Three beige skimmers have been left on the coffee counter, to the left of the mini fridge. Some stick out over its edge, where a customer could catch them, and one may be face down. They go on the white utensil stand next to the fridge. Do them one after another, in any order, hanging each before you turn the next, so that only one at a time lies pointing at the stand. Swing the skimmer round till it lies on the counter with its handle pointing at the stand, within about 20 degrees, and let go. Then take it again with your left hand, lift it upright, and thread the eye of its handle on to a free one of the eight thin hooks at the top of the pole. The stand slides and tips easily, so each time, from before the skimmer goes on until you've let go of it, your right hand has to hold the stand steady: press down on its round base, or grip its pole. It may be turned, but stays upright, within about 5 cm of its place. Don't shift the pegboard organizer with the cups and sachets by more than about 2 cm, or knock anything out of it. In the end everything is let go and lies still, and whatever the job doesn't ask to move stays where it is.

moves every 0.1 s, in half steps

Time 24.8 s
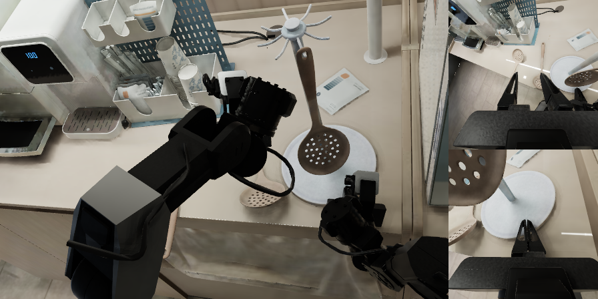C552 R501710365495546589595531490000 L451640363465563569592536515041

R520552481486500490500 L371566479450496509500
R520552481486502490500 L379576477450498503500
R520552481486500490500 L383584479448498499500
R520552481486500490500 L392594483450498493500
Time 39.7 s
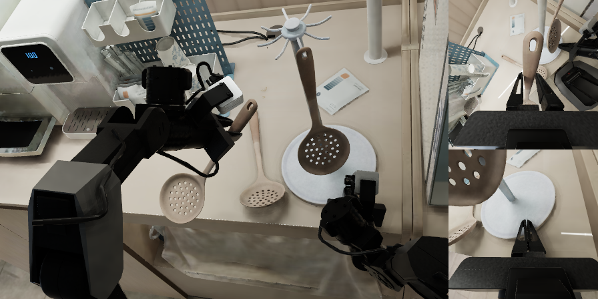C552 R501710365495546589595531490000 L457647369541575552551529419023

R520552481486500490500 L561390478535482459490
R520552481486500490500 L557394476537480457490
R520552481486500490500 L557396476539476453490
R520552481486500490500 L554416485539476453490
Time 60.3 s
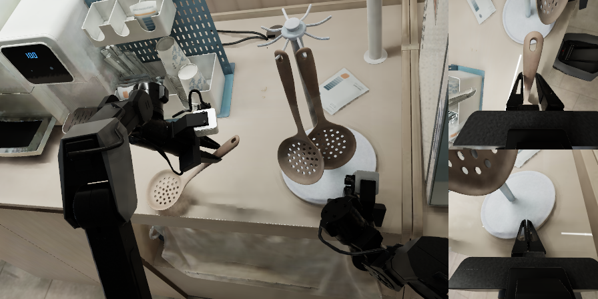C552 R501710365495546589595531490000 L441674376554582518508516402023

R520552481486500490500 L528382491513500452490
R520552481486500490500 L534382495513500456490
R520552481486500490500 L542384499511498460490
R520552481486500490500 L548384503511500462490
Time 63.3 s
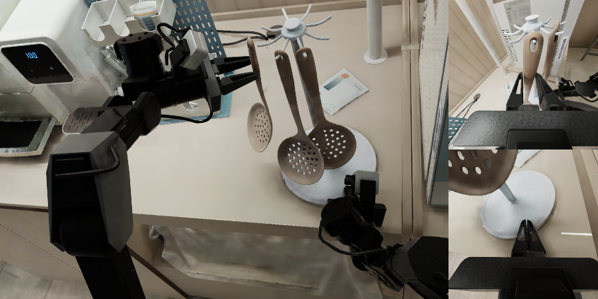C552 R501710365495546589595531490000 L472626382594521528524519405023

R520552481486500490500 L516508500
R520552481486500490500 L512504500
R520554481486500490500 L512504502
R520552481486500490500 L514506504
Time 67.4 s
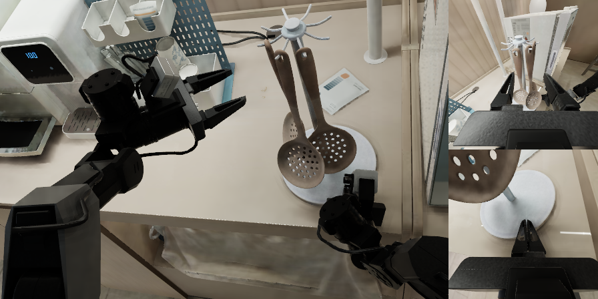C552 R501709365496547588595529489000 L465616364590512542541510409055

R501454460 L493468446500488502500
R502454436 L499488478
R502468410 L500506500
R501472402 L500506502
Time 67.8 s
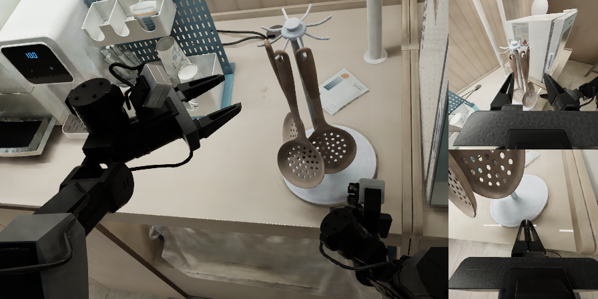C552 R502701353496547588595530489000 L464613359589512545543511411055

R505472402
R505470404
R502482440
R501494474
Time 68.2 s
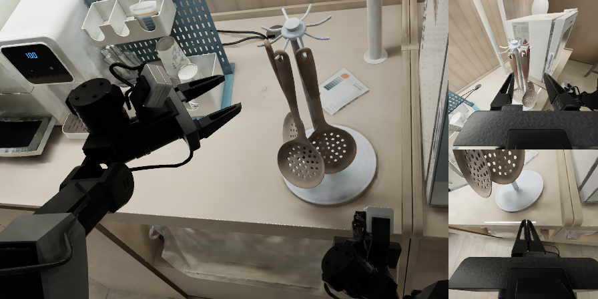C552 R501696339495547588595530490000 L464613359589512545544511411055

R502502494
R506504498
R504504498
R504504498
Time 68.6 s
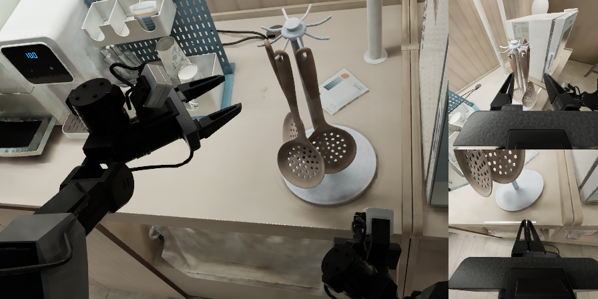C552 R502696339495547588595530490000 L464613359589512545544511411055

hold
hold
hold
hold
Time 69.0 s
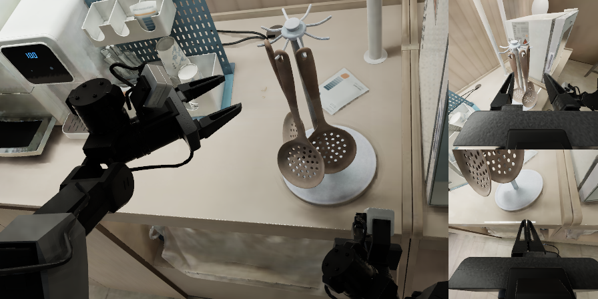C552 R502696339495547588595530490000 L464613359589512545544511411055

hold
hold
hold
hold
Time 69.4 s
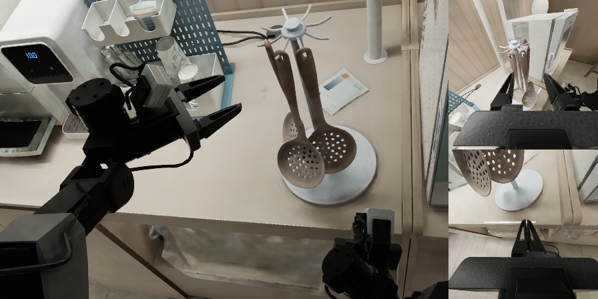C552 R502696339495547588595530490000 L464613359589512545544511411055

hold
hold
hold
hold
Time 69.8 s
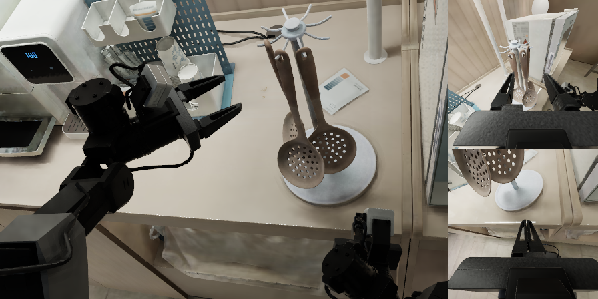C552 R502696339495547588595530490000 L464613359589512545544511411055

done
